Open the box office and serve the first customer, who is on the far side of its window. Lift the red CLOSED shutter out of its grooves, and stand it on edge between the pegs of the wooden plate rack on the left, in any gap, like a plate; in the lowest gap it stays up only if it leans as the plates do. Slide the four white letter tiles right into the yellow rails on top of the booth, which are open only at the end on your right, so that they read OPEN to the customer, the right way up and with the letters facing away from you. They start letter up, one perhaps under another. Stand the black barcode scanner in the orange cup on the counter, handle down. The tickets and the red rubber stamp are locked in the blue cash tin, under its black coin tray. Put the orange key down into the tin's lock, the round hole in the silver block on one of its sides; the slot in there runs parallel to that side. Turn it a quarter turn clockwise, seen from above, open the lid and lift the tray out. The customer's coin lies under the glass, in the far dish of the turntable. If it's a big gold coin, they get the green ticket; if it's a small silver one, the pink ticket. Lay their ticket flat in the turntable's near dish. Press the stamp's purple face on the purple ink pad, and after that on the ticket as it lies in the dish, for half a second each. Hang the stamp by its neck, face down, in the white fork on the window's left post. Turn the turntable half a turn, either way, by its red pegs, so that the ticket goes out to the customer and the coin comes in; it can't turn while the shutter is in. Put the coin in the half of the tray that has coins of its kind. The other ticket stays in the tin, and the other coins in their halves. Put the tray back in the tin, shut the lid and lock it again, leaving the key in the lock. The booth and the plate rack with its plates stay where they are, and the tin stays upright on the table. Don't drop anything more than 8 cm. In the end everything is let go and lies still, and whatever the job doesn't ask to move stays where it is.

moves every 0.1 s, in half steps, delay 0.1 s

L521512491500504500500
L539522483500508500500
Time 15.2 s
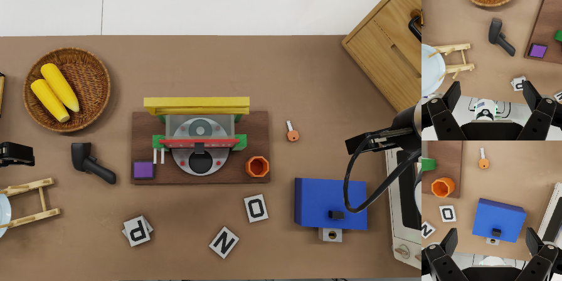C582 R580636267500600492598501518087e602587158 L400639256498600490598503519087e412582144

L563536473503514499500
L578542466503516499500
L585544458505518498500
L585544454505518498500
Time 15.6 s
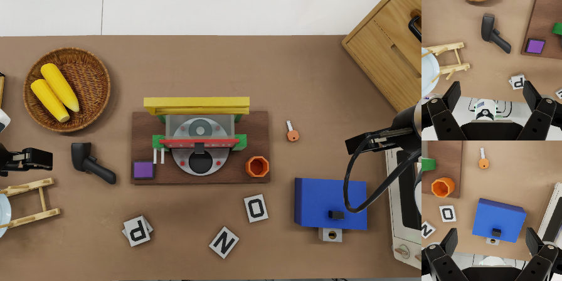C582 R580636267500600492598501518087e602587158 L408644254498599489599504513087e413582143

L584544451506518497500
L584544451506518497500
L563532462506512497500
L563532462506512497500
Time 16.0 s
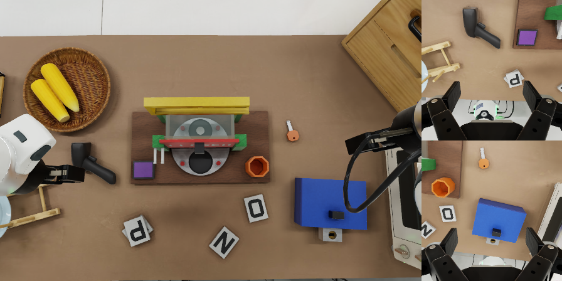C582 R580636267500600492598501518087e602587158 L421651248496599490600504502087e414581136

L566534463506512497500
L577542460507514495500
L562532466506512497500
L565534465505512496500
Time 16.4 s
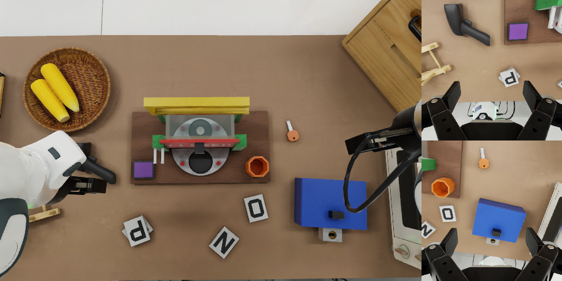C582 R580636267500600492598501518087e602587158 L430656244495599491600504495087e415581132

L569534463505512496500
L579540461506514494500
L561530468505510496500
L563532464506512497495
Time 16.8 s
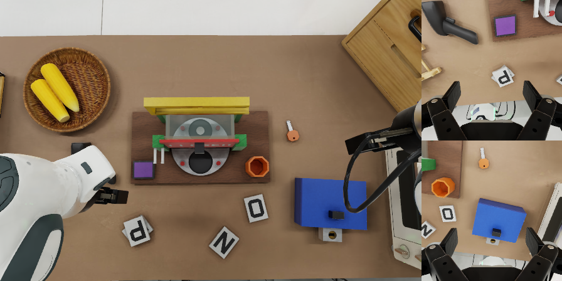C582 R580636267500600492598501518087e602587158 L440662239495600492599504488087e416581129

L568532464506512497495
L579538461507514495500
L562530466505510496500
L562532466505510496500
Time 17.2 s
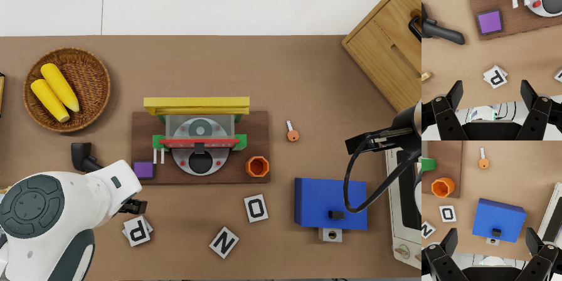C582 R580636267500600492598501518087e602587158 L448666236495600493598504481082e417581128

L567532466505510496500
L578538463506512494500
L563528469505508496500
L564530467505510496500
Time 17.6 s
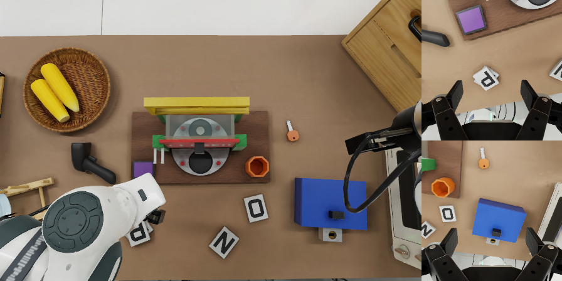C582 R580636267500600492598501518087e602587158 L459672231495600494596503474082e417581127

L567532466505510496500
L578540463505512496500
L562532470503510495500
L565534470503510495500
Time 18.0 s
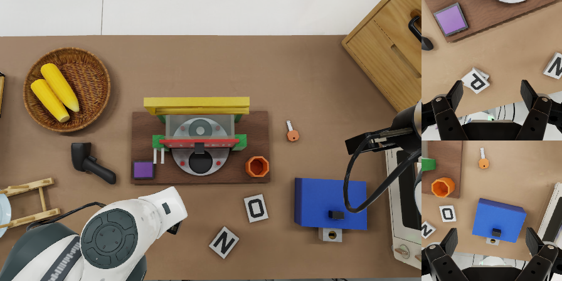C582 R580636267500600492598501518087e602587158 L466676227495600495595504468082e418581126

L570536473503510495500
L581544469503512495500
L567536473502510497500
L570538473500510496500
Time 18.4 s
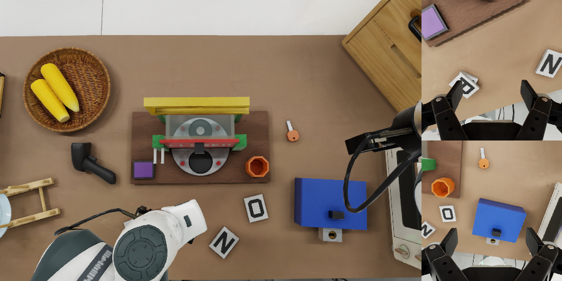C582 R580636267500600492598501518087e602587158 L477682222495600497592504460082e419581127

L572538474501510494500
L581544469503512495500
L566536475502510497500
L568538472502510497500
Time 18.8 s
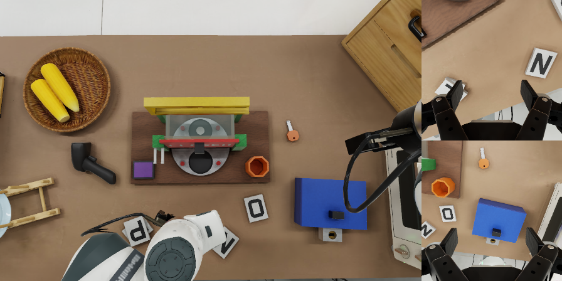C582 R580636267500600492598501518087e602587158 L486688218495600498589503454082e421581129

L572538474502512497500
L580544471502514497500
L563536478502510497500
L564538479503510499495
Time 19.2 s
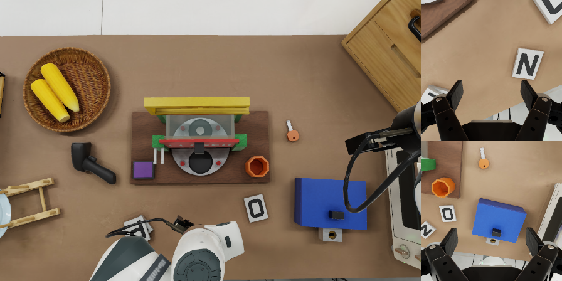C582 R580636267500600492598501518087e602587158 L495692214497600498586502449082e423582132

L565536481503510499495
L570536482504512500500
L566532484504512500500
L561526488503510499500
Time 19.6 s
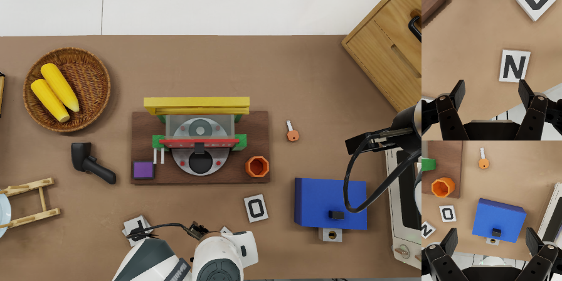C582 R580636267500600492598501518087e602587158 L504699209497600498582502443077e426582136

L553520495503508499500
L547516498503506499500
L541514500503504499500
L536510502503504499500
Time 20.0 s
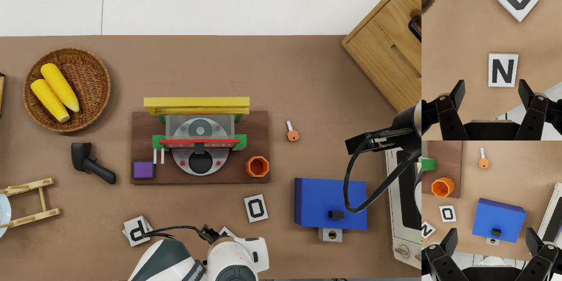C582 R580636267500600492598501518087e602587158 L509702207497600498580502440077e428583140

L533508502
L531508501505504498500
L531508501
L531508501
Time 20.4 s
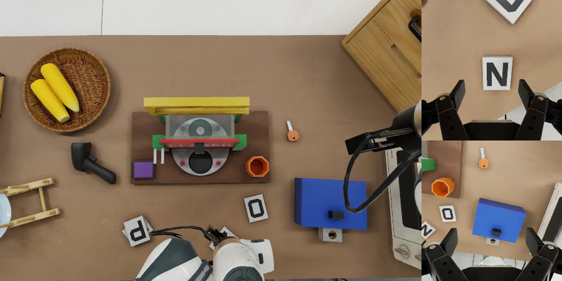C582 R580636267500600492598501518087e602587158 L512703206497600499578502438077e429584142

L526504503
L520502504
L517500507
L514498508
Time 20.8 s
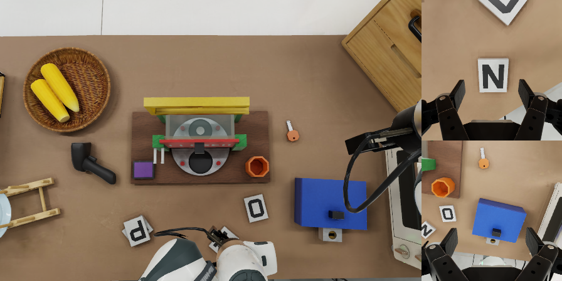C582 R580636267500600492598501518087e602587158 L513704205497600499578502438077e430584142

L514498508
L514498508
L513498505
L510500503
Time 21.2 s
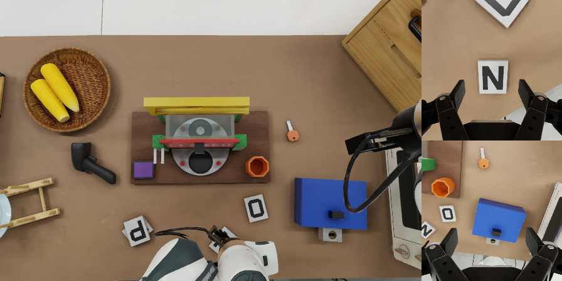C582 R580636267500600492598501518087e602587158 L514704206497600500578502438077e430584143

L505500503
hold
hold
hold
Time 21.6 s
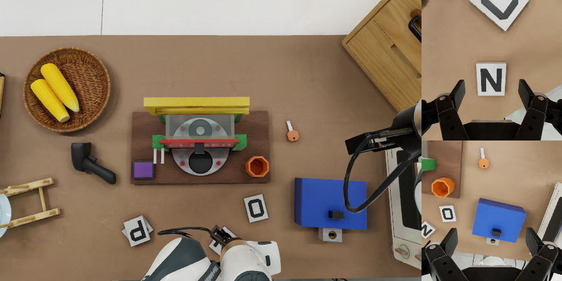C582 R580636267500600492598501518087e602587158 L515704206498600501578502438077e431585144

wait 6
L497522501
L496544500
L496562500
L494570499
L495566497
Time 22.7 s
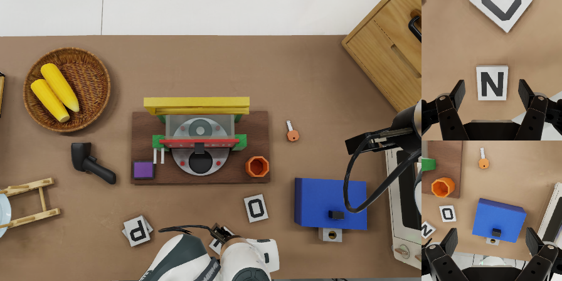C582 R580636267500600492598501518087e602587158 L515710207497600501578503438077e432586147

L495554497
L497538496
L497530496
L496524495
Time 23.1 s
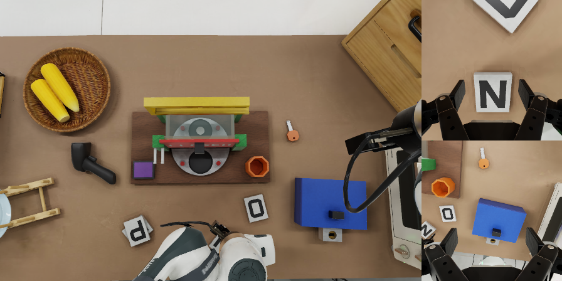C582 R580636267500600492598501518087e602587158 L515716207498600500578502438077e434587151

L496524495
L494524494
L495526493
L495526493
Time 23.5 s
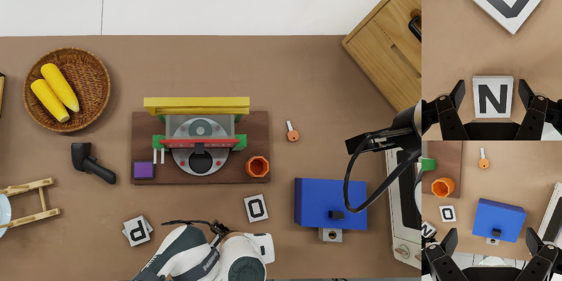C582 R580636267500600492598501518087e602587158 L515719207498600500578502438077e434588153

L495520493
L496514495
L496508495
L496504495
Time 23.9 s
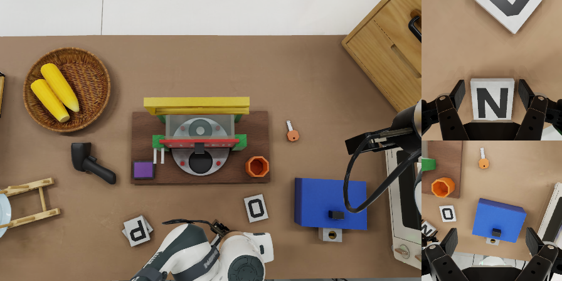C582 R580636267500600492598501518087e602587158 L515721207497600500578502438077e435588154

L496504495
L496504495
L496504495
L495502497
L495500497
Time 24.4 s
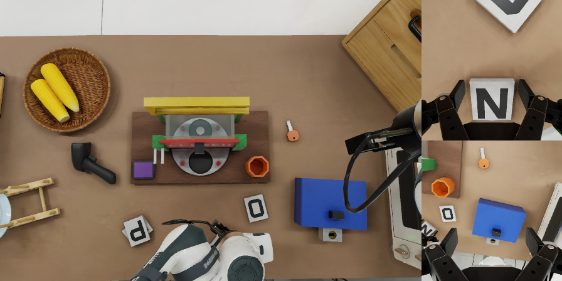C582 R580636267500600492598501518087e602587158 L515722207498600500578502438077e435588154

L497498498
L498496499
L497496501
L497496501
L497496501
L498496499
L498496499
hold
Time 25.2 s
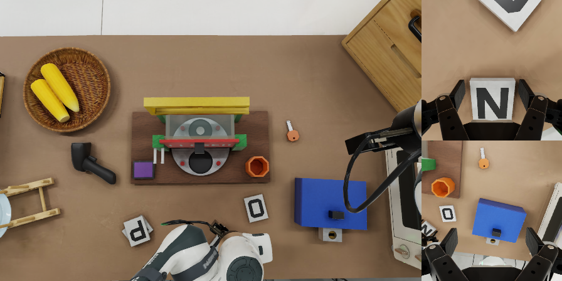C582 R580636267500600492598501518087e602587158 L515722207498600501578502438077e435588154

hold
hold
hold
hold
L500500500499500502460
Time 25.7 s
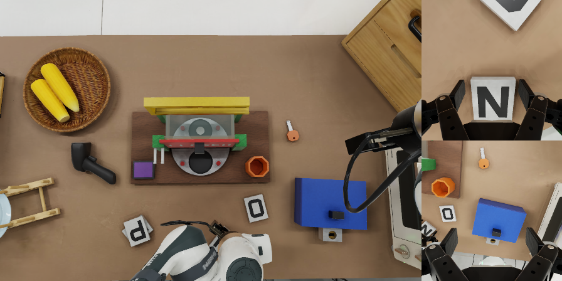C582 R580636267500600492598501518087e602587158 L514721207498600501578503438077e435588153

L500500500499500502460
L500500500499500502460
L500500500499500502460
L500502500499500502460
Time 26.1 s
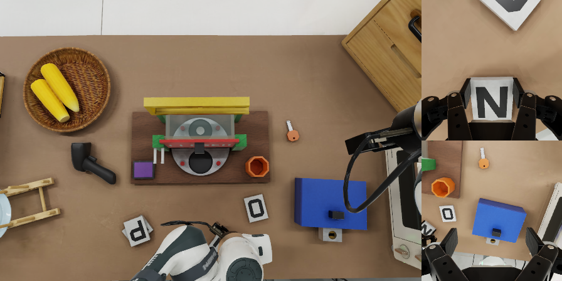C582 R580636267500600492598501518087e602587158 L514721207498600501578503438060e435588153

L500500500499500502460
hold
hold
hold
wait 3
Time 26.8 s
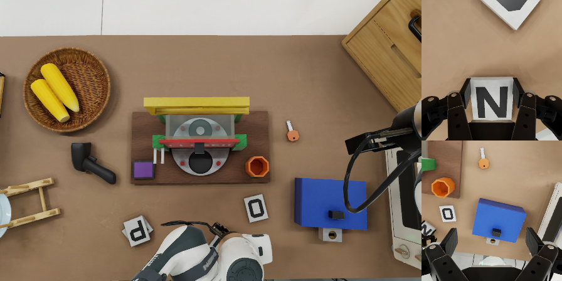C582 R580636267500600492598501518087e602587158 L514721206497600501578503438060e435588153

hold
hold
L503502502
L503502502
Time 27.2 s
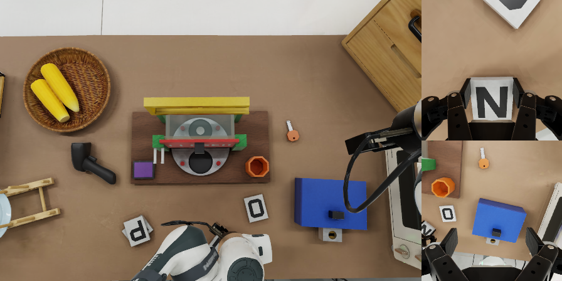C582 R580636267500600492598501518087e602587158 L514721206496600501578503438060e434588153

L503478502
L503454502
L502428508495494497490
L499406511491490495490
L494406510490488492490
R480504491497506510495 L487410523484480491490
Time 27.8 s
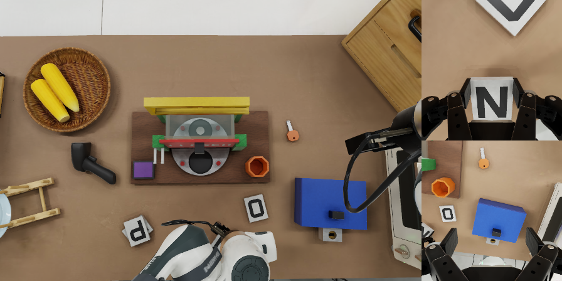C582 R580636267500600492598501518087e602587158 L515711209497600499581502442060e433587151

R459506484494510519495 L484416532479470488490
R436510476490518531489 L483420543475464488490
R423512469489522537494 L486422550472460484490
R421514465488526542488 L490424551470458484490
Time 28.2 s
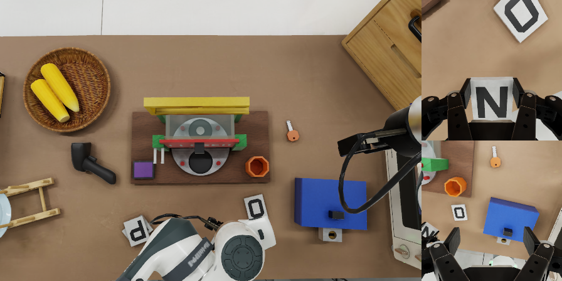C582 R571637265488599488598514513077e602587157 L512699215501599489590495457060e430586149

R420514463487528543494 L493424549470456484490
R421512461488530542488 L497424551470456484490
R420510458488530542493 L501426551470454484490
R421510456488530542488 L505426553469454483490
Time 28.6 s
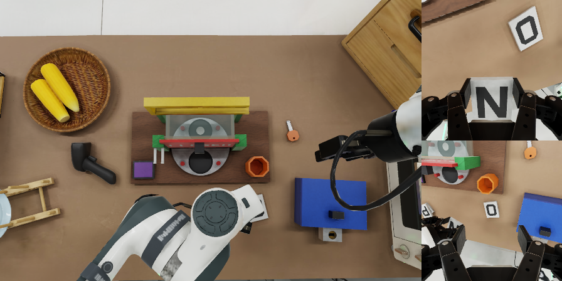C582 R558639261465592483593536500064e602586155 L509688223510597478597486479060e428586151

R420510455488530542494 L506428556469454483490
R422512455488532542488 L507428557469454483490
R422512455488532542494 L506428558469452483490
R424512456488532542487 L508426559469452483490
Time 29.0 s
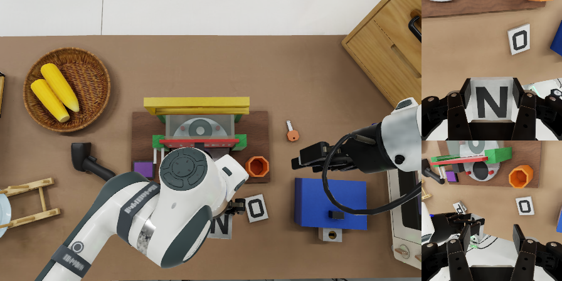C582 R546640257446582482584553489055e602585150 L507679230519594470598480502060e427587155

R424512456487532541494 L507426561469454483490
R449510465492524527494 L511446545476468485490
R452508467491522525494 L511448543479470484490
R453506469494522524494 L513452539481470485490
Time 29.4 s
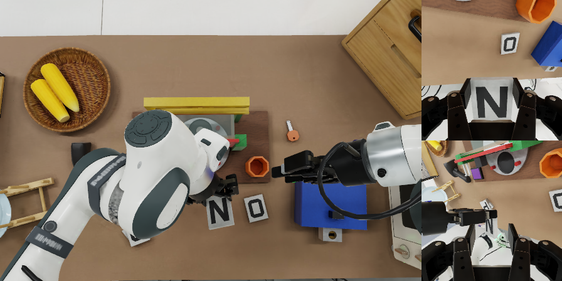C582 R535642252429568485570567475046e601584144 L506669238531588464594478526060e426588160

R451504473494520524494 L511450538481470485490
R465504476495516518500 L510460531484478487490
R470502479497514514493 L510464528486482488490
R473500483499512513493 L511468525489484487490
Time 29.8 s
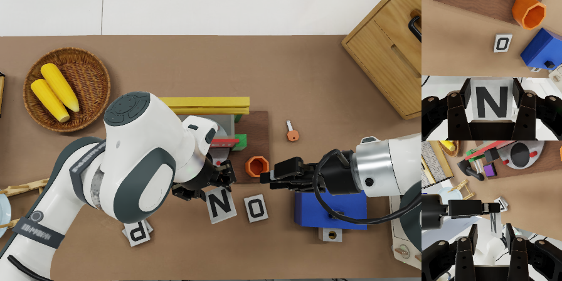C582 R529643249421560487561572468040e600583140 L505664242537585462590478538060e425589163

R475500484499512513494 L511470525489484487490
R476500485500510512500 L510472524489486487490
R478502486500510512500 L508474523491486488490
R480500487501510510500 L509474521491486488490
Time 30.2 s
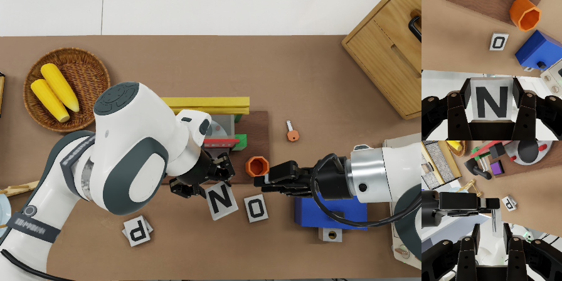C582 R525644247417555489554575463033e600583138 L505661244541583461586478545060e424590164

R480500487501508510500 L509474521491488488490
R482500488501508510500 L510474519492488489490
R487498490502506505500 L509480517494492490490
R492498493503504504500 L511484513497494489490
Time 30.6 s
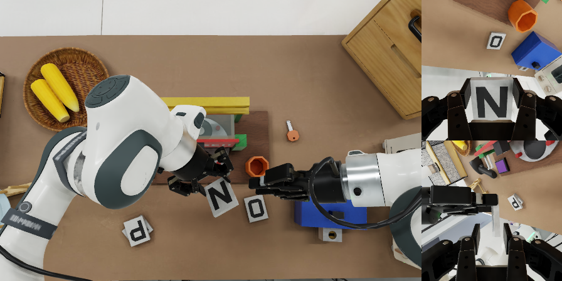C582 R523644246415551491550577461033e600583137 L505659246543581461584479549060e424590165

R496498495 L510486510497496489490
R496496495 L511488509497496489490
R496496495 L509488509497496489490
R496496495 L509488509497496489490
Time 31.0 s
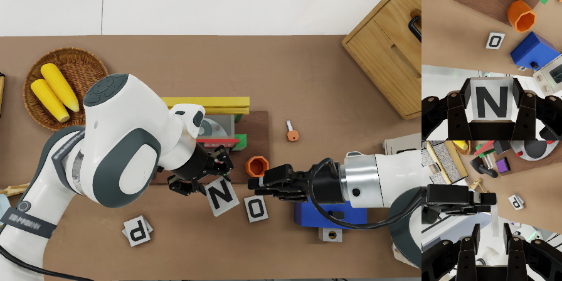C582 R522644246414551491550577460033e600583136 L505658246545580461583478551060e424591166

R497498496 L507492508498498492490
R497498496 L503496506
L503498502
hold
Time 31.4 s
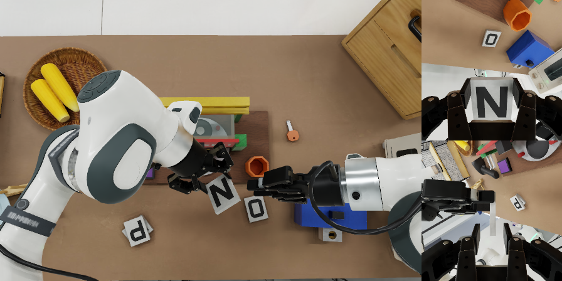C582 R522644246414550493549578461033e600583135 L506657248548579461582476553060e424591166

hold
hold
hold
hold
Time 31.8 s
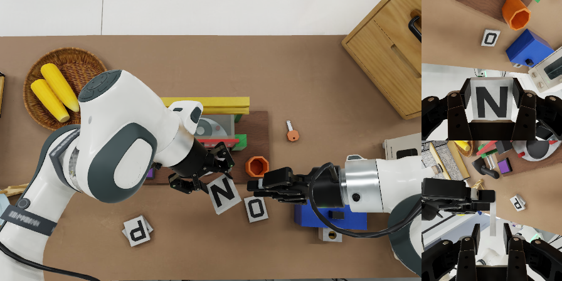C582 R522644245414550493549578461033e600583135 L506657247548578461582476552060e424591166

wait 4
R484512500
R469522499
R447536496
R437544495
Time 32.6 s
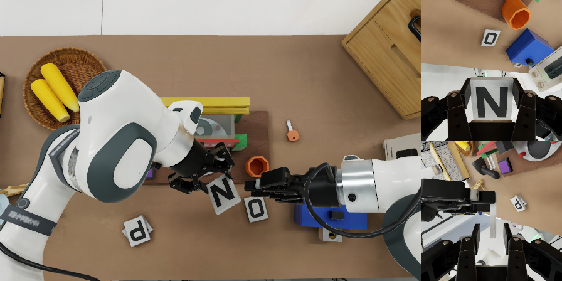C582 R519645245414550493549578461033e599583135 L506657247548578461582475552060e424591166

R443538496
R451534498
R459526500
R465522501
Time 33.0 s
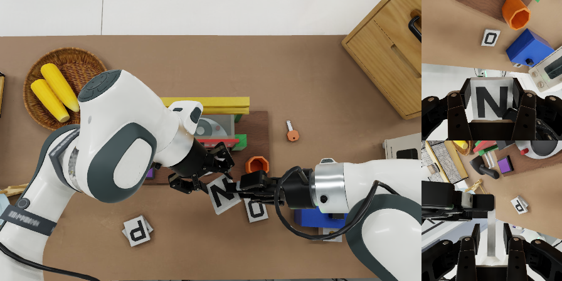C582 R510651244414551493549578461033e598583138 L506657247548578461582475552060e424591166

R470520501
R478514502
R480512503
R483510502
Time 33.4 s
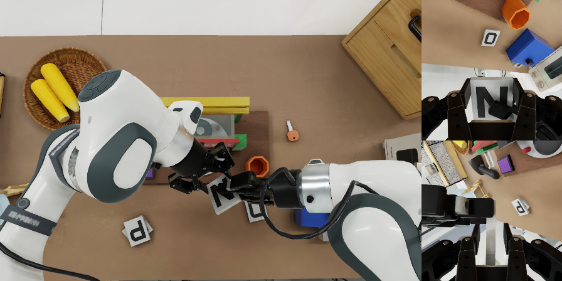C582 R506653244414551493549578461033e598584139 L506657247548578461582475552060e424591166

R483510502
R480510503
R480510503
R483508502
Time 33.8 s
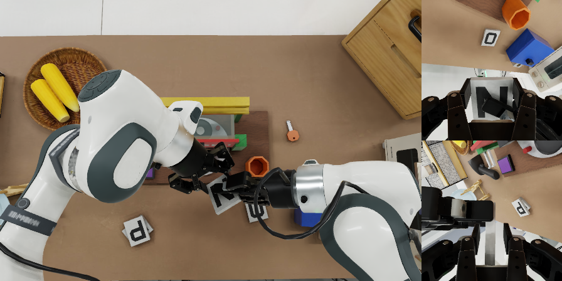C582 R504655243414551493549578461033e597584140 L506657247548578461582475552060e424591166

R489504503
R493502505
R495500504
R495500504
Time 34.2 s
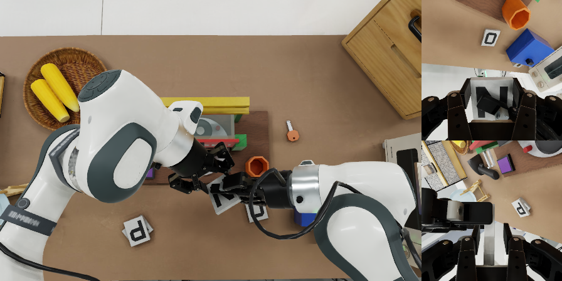C582 R503656243414551493549578461033e597584141 L506657247548578461582475552060e424591166

R495500504
R495500504
R495498504
R495498504
R498496503
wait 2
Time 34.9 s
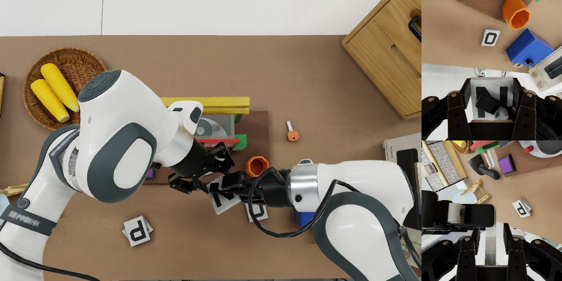C582 R502655244414550493549578461033e597584141 L506657247548578461582475552060e424591166

hold
hold
R501500498502500501466
R501500498502500501466
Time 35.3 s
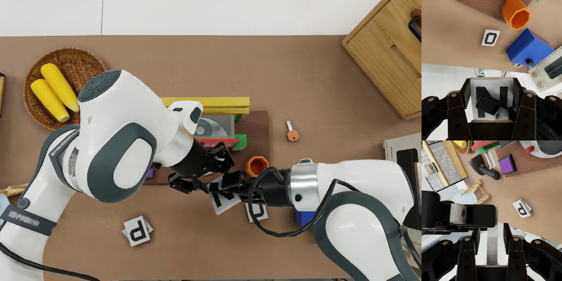C582 R502655244414550493549578461033e597584142 L506657247548578461582475552060e424591166

R501500498500500500467
R501502498500500500483
R501500498500500500489
R501500498500500500489
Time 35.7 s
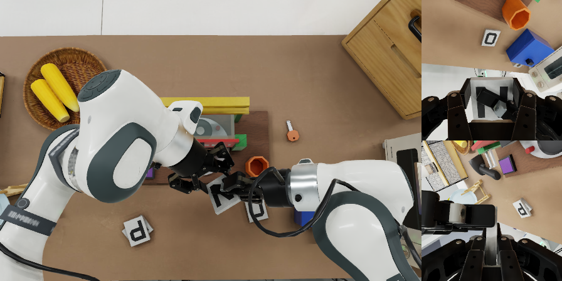C582 R502655244414550493549578461010e597584142 L506657247548578461582476552060e424591166

R501500498500500500489
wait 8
L500500500500500500517
L500500500500500500517
L500500500500500500517
L500500500500500500512
